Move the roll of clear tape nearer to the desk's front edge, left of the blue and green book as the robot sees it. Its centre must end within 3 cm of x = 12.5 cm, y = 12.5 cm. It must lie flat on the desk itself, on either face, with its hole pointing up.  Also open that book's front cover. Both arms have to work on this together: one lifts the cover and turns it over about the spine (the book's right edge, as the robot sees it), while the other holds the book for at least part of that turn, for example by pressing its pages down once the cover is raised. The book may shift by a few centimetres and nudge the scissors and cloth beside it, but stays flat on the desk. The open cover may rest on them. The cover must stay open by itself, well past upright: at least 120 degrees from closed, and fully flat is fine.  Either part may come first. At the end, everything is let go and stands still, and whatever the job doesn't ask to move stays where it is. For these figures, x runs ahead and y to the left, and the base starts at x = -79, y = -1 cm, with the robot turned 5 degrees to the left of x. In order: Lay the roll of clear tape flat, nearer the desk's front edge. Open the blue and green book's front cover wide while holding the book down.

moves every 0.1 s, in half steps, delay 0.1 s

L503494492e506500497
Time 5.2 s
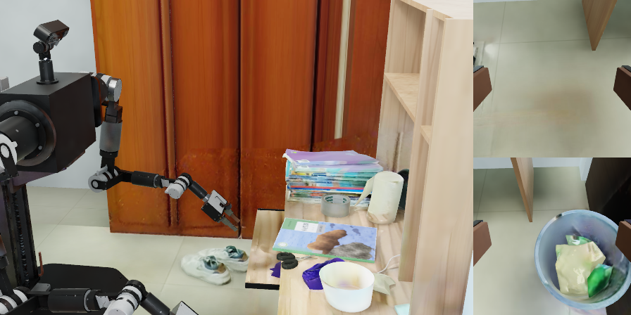C520 R488760564574567490486500401075e350724579 L500775796574567488485500401074e362728822 E500536

L513478464496502501500e521500489
L529454428492504501500e543500478
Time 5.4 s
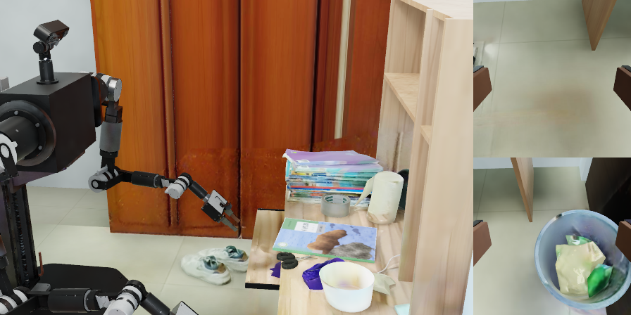C520 R488760564574567490486500401075e350724579 L501774794573567488484500401074e363728821 E500536

L536428396488504504500e564498469
L539402372488506504500e581494459
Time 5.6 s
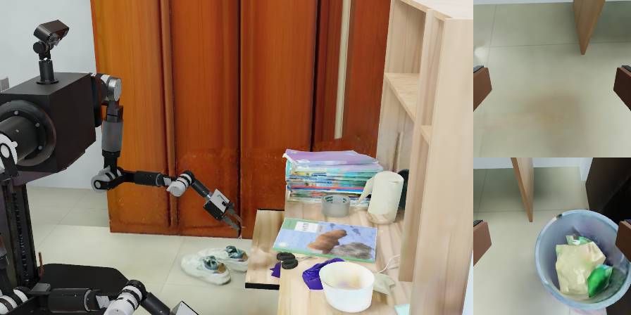C520 R488760565574567490487500401075e350724579 L504768785572567485483496402074e369727819 E500536

L539378354488508502500e594486451
L529358343488510502500e604478446
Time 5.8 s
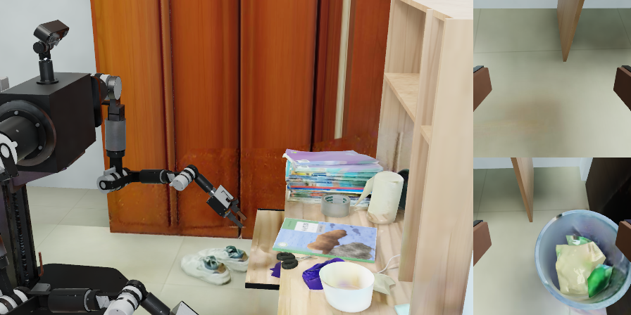C520 R488760565574567490487500401075e350724579 L507757770571568480481491402074e378726814 E500536

L515340343490512501500e611468441
L500328349494512499500e615458438
